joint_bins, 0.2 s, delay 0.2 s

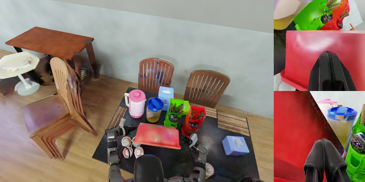R joints -19 -51 -16 31 47 -6 74, 320 -256 228, 68 73 5, 73 -68 -1, 0. L joints -61 20 15 33 -14 65 -64, 381 39 219, 35 -92 -19, -58 -37 72, 0. Camera -111 69 1151, 67 -4 -74, -4 -100 2

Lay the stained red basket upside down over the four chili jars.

124 137 135 120 110 104 125 0 141 144 126 120 132 99 113 0
